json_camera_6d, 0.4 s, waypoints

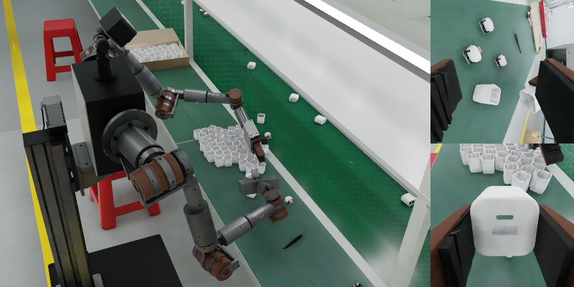R 147 145 1965, -16 -10 98, 98 -14 15, 34. L 195 54 2091, 36 81 -47, -10 -46 -88, 49. Camera 1342, 0 -83 -56
{"right": {"position": [0.147, 0.145, 1.965], "rotation": [-0.123, -0.985, -0.123, 0.979, -0.141, 0.146], "gripper": 0.034}, "left": {"position": [0.195, 0.054, 2.091], "rotation": [0.929, -0.361, 0.085, -0.099, -0.464, -0.880], "gripper": 0.049}}

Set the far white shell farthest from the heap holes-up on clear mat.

{"right": {"position": [0.130, 0.170, 1.954], "rotation": [-0.226, -0.955, 0.192, 0.963, -0.189, 0.192], "gripper": 0.029}, "left": {"position": [0.204, 0.052, 2.118], "rotation": [0.931, -0.336, -0.141, -0.201, -0.148, -0.968], "gripper": 0.049}}
